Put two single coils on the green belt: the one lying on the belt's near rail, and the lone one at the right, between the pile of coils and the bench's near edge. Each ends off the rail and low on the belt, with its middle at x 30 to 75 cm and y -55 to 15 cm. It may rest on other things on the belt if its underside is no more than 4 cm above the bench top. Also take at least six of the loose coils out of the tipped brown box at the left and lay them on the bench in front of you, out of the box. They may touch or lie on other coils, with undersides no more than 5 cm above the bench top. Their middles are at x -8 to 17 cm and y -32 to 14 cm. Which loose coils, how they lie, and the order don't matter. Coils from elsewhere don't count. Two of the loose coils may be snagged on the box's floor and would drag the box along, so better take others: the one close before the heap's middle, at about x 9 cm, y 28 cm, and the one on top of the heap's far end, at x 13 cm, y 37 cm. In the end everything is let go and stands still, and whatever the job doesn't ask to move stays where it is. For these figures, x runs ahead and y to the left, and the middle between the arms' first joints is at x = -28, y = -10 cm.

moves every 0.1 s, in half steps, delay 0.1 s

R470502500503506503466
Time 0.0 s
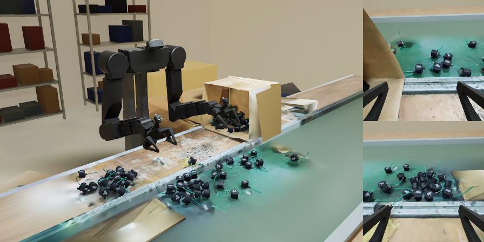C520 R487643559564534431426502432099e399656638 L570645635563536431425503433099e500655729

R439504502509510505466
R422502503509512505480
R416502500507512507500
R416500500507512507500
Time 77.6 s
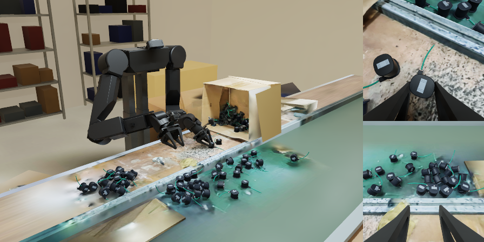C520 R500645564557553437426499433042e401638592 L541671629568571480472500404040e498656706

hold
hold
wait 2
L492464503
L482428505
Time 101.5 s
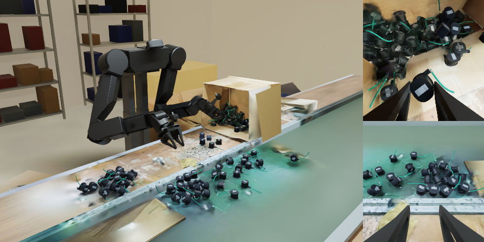C520 R500645564557553437426499433042e401638592 L558652685572563528535502406033e475656715

L449498449497532497500
L447506457499530501500
L451504459499528499500e498496541
L449502452497530497500e508498542
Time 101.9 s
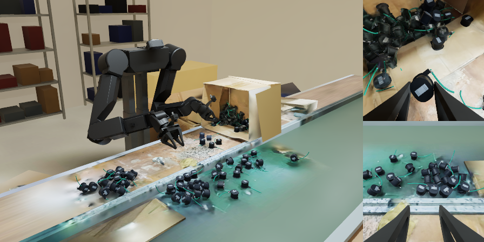C520 R500645564557553437426499433042e401638592 L550654677576563515518502402033e472656721

L454504456499530499500
L450510457499528501500
L446508452497530500500
L450508457497528500500
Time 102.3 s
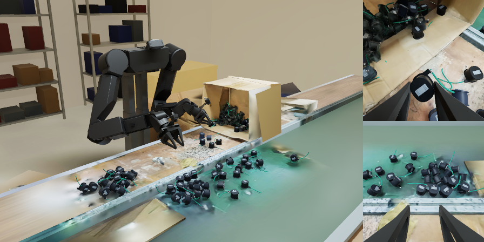C520 R500645564557553437426499433042e401638592 L540656667578562497496501400033e474655728

L448510459500528500500e524498527
L445512453500532500500e534500525
L452512454500530500500
L448514456500528503500
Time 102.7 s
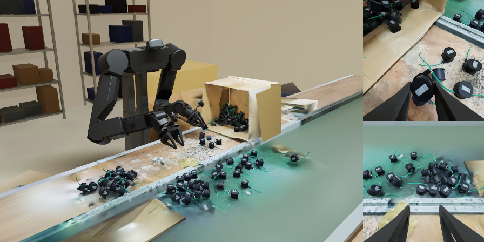C520 R500645564557553437426499433042e401638592 L532657659577561482478500403033e478655732

L445518456500528503500
L447518460501528501500e525500509
L465514476503518500500e524500506
L482522487503508500500
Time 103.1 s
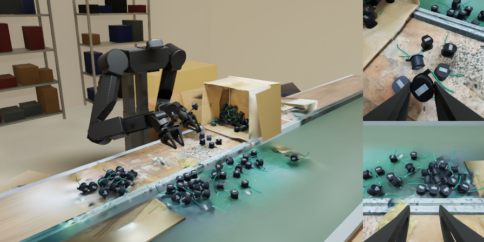C520 R500645564557553437426499433042e401638592 L524659653574562472464500407033e480655734

L488528489
L489528488
L489522488
L492516490
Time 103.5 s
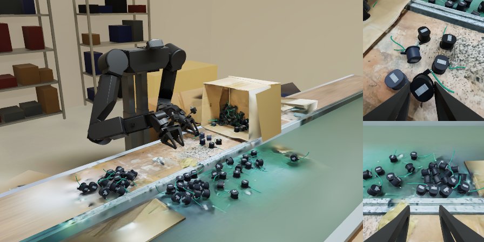C520 R500645564557553437426499433042e401638592 L523665652573562472463500407033e482655734

L492516490e520502496
L492516490e521502497
L494514489
L491514489
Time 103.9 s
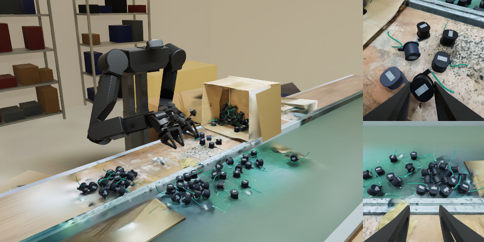C520 R500645564557553437426499433042e401638592 L522668652573562472463500407033e484655734

L492510490
L494504492
L495500493
L493500493
